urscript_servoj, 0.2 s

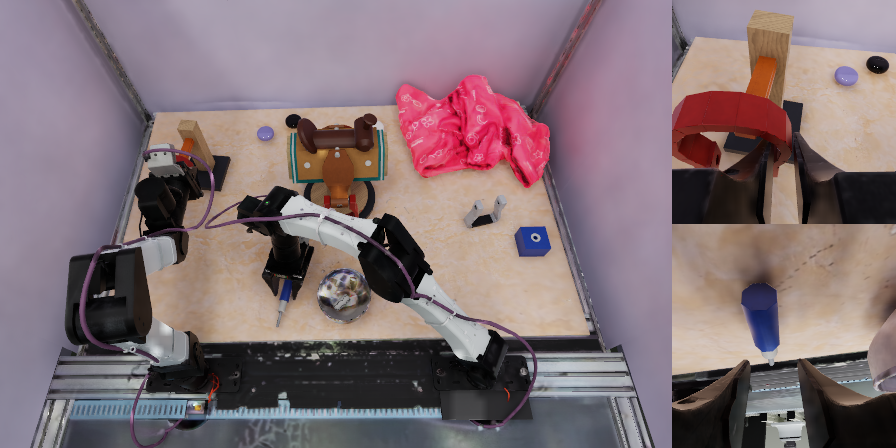R joints 59 141 127 -80 -11 71, 175 113 44, -22 3 -97, -22 -98 2, 41. L joints 8 87 33 48 5 -5, 440 342 152, 99 3 -11, 4 -99 10, 13. Camera -161 -26 951, 49 2 -87, 0 -100 -3
servoj([1.0316, 2.4673, 2.2137, -1.4014, -0.1865, 1.2413]) # right
rq_move(141) # right
servoj([0.1348, 1.5237, 0.5811, 0.8461, 0.0931, -0.0925]) # left
rq_move(218) # left

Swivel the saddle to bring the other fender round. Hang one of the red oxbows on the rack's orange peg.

servoj([1.0285, 2.4915, 2.1613, -1.3034, -0.1790, 1.2218]) # right
rq_move(138) # right
servoj([0.0954, 1.6720, 0.7211, 0.8547, 0.0616, -0.0864]) # left
rq_move(255) # left
